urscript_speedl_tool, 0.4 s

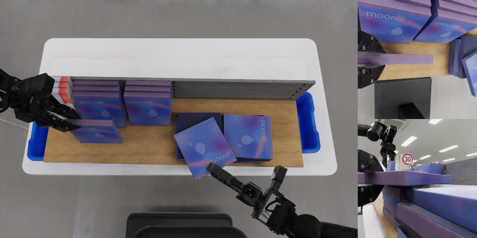R 97 818 99, -82 0 57, -1 100 -1, 18. L -307 737 221, 50 86 -11, -2 -12 -99, 18. Camera 1002, 0 95 30, 100 0 0

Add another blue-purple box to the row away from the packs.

speedl(in_tool([0.024, -0.001, -0.038, 0.01, -0.45, 0.02]), a=5) # right
rq_move(255) # right
speedl(in_tool([0.000, 0.000, 0.000, 0.00, 0.00, 0.00]), a=5) # left
rq_move(255) # left
